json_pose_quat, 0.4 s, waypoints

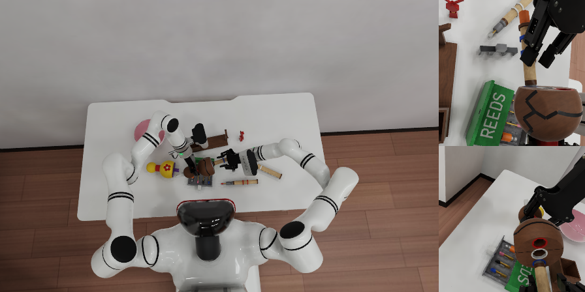R 327 -59 164, 7 74 -66, 89 25 37, 33. L 297 54 156, -31 -21 -93, -93 -15 34, 30. Camera 42 -31 1300, 30 -2 -95, -6 -100 0
{"right": {"position": [0.327, -0.059, 0.164], "rotation": [0.189, -0.493, -0.768, -0.363], "gripper": 0.033}, "left": {"position": [0.297, 0.054, 0.156], "rotation": [0.183, 0.756, -0.626, -0.051], "gripper": 0.030}}

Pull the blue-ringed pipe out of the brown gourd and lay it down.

{"right": {"position": [0.328, -0.046, 0.151], "rotation": [0.189, -0.494, -0.768, -0.361], "gripper": 0.029}, "left": {"gripper": 0.000}}
